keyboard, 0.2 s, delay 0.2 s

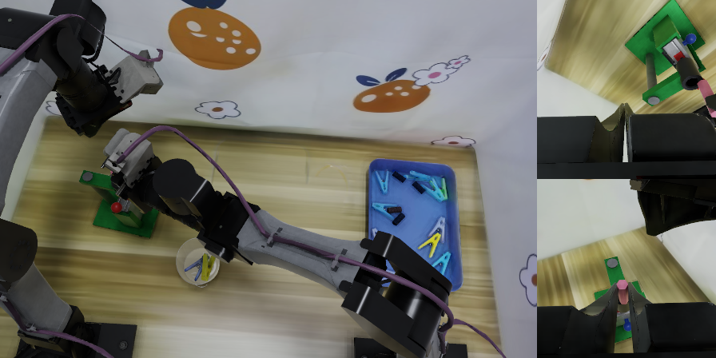R -244 656 272, -87 15 47, 48 0 88, 11. L -296 651 352, 3 99 11, 53 8 -84, 0. Camera 862, 1 93 37, 100 -1 0

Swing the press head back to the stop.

R> f1 x11 L> r1
